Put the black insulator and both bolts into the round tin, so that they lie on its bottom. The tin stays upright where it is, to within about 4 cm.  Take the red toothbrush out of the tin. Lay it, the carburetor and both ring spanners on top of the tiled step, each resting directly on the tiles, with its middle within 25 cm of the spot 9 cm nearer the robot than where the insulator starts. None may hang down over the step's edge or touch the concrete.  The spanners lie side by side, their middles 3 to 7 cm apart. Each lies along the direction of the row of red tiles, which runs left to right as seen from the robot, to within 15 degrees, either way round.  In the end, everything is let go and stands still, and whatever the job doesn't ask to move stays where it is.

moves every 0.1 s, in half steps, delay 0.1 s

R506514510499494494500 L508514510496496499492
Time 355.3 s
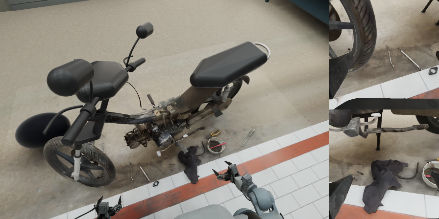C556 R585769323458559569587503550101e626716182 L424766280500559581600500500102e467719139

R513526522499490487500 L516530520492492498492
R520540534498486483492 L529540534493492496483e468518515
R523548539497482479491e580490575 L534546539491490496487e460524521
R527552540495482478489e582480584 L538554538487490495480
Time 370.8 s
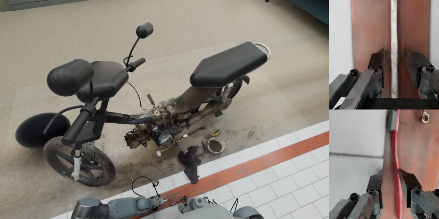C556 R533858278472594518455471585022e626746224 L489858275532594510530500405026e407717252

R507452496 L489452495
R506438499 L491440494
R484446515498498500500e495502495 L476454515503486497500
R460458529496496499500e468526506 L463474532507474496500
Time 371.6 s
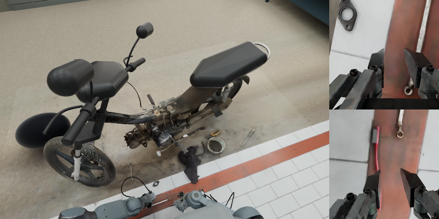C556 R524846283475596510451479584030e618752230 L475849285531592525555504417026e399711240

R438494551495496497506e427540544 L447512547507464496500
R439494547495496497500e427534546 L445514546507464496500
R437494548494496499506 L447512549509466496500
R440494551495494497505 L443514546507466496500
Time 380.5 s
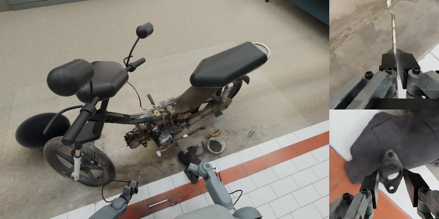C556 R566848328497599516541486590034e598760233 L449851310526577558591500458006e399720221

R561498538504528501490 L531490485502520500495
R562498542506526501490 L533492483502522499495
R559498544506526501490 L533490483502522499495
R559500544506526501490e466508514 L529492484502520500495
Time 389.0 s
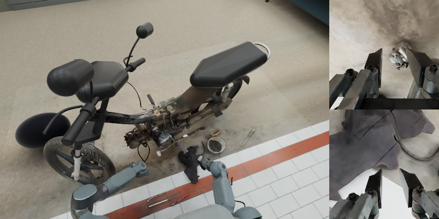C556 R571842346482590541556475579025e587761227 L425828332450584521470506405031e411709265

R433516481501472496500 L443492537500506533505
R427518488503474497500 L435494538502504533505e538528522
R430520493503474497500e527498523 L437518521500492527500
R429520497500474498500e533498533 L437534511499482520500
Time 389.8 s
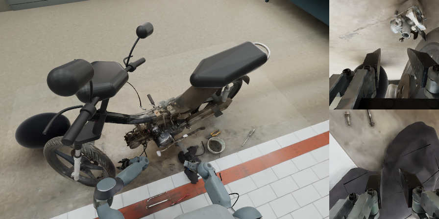C556 R543849344472589535523471593025e596761235 L402836340425565512484499401036e429723272

R428522501502476499500e518498554 L441554479500480500500
R434522500501474496500 L441550481500484500500
R459514500500486498500 L462528487498490500500
R466516504500490498500 L482508491
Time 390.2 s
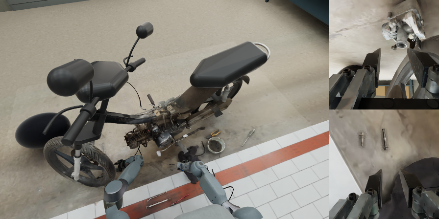C556 R531853344468589532509470595025e596761244 L393846337424565503495498400036e437731271

R462522503500488498500e503498538
R456520504502488500500e506496543
R481514503502492499500 Le499510489
R491518502 Le499512487
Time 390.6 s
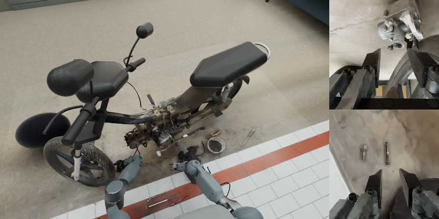C556 R524856345466589530503469595025e596761249 L392845338424565504494498400036e438732271

R492520506 L502506492
R490520506e501498523 L497500497
R489516503e506496524 L496496501
R497514505
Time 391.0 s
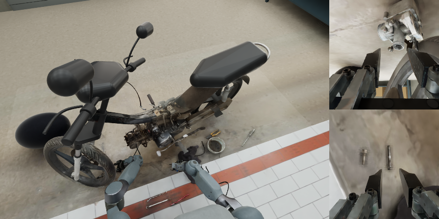C556 R522860346466589530503469595025e595761252 L392846337424565503495498400036e438733270

R497514503
R495512503
R491510502 Le500512490
R491510502e505496520 Le501512488
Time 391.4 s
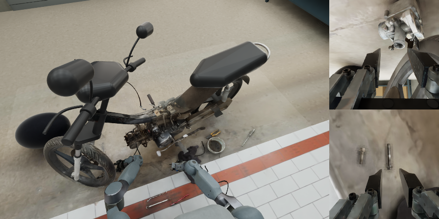C556 R522862347467589530502469595025e595760255 L392845338424565504494498400036e438733269

R494506501e508496518 L503506495
R504504501
L499498504
L497498503
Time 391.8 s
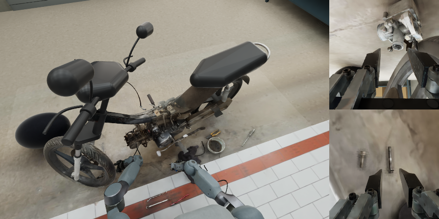C556 R521863347466589530502469595025e596760256 L392846337424565503495498400036e438734268

hold
hold
hold
hold
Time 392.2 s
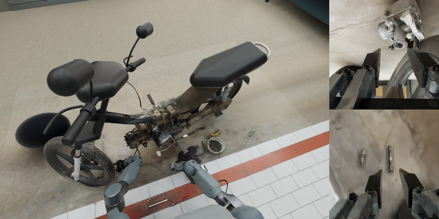C556 R521863347466589530502469595025e596760256 L392846337424565503495498400036e438735268

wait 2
R497506503 L492506498
R497512505 L486512499
R493514504498502500500 L477520492500498498500
R489512503498504501500 L474522489500496498500
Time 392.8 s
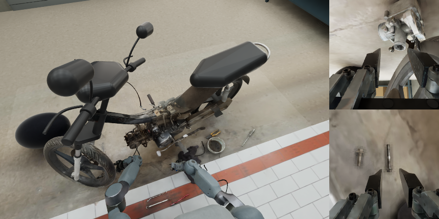C556 R522865348467589530502469595025e595760258 L390848337425566503495498400036e440736268

R491506502e501498513 L480514491
R493512502e502496517 L484512496
R496518507 L484514498
R495516503 L485510494
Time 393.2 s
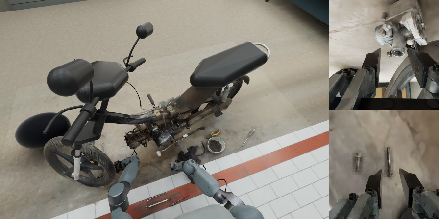C556 R521867349467589530504469595025e594760260 L387851336425566502495498400036e443737269

R492512500 L485508494
R491512502 L490508500
R491510502e500496516 L490508498
R491508502e504494517 L488506497
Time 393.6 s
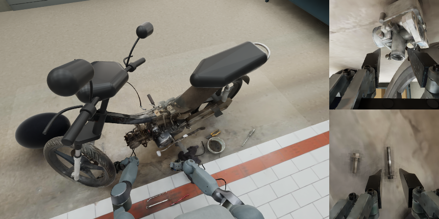C556 R519869349466589530505470595025e592760262 L385853336425566502496498400036e446738269

R498508501 L490504498
R498510501500500498487 L494502499500498498492
R496510501500500500487 L498502500500500498492
R496508499500500500491 L500500502500500500494
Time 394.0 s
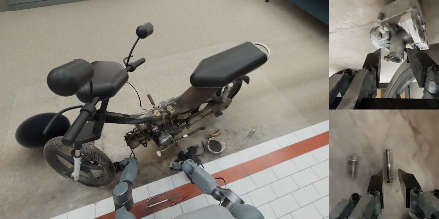C556 R518871350467589531504469595014e592759264 L384853335426567502496498400030e448738270

R499504498
R499504496500500500488 L500498502500500500471e499504496
R499504496498500500488e505498505 L498498501502500500472e493504494
R497502495498500500495e505498505 L503504497500498498480
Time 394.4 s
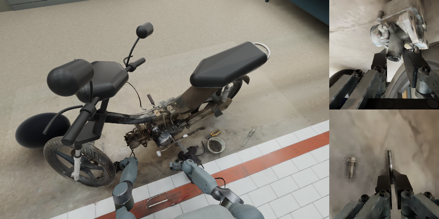C556 R518871350466589531504469595006e592759264 L384853336425566502497499400021e448738270

R501502496500500498495 L500502498498500500480
R501502496500500500495 L500502498498500500480
R499502496 L501502496
hold
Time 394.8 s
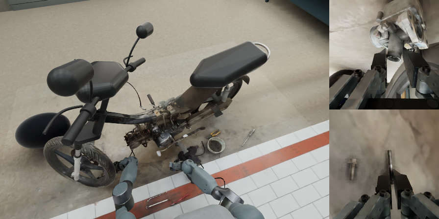C556 R518871350467589531504468595006e592759265 L384853336425567502497499400021e448738270

hold
hold
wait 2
R504490493 L502500500
R505480487 L504498501500502500490
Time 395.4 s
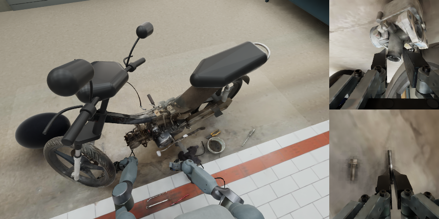C556 R519871349467589530504469595006e593759264 L384853336425567501496498400021e447738269

R504464484 L507496504e480500491
R499452485 L510492511502504500490
R502446482 L513490515502506500490
R505444481 L515488522502510500490
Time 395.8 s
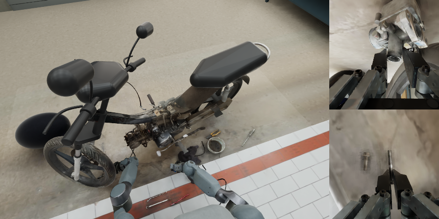C556 R521865344468590530504470595006e599758260 L385853335426567502495498400020e444738268

R508442483 L525484531502514500490
R510442484502502500495 L532480539502518500490
R521448491502506500495 L537478540504520501490
R528452495501508502495 L540474539504522501490
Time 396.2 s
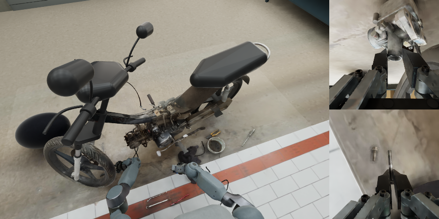C556 R524855339469590530506470595006e607757255 L392852339427567510484497401019e439738265

R544468505500510500495 L551472535504526501490
R550478514500512498495e512498470 L562468534503528503490
R553484519500514498495e504502468 L569466527502528500490
R551488519500516500495 L572466526502528499490e469498474
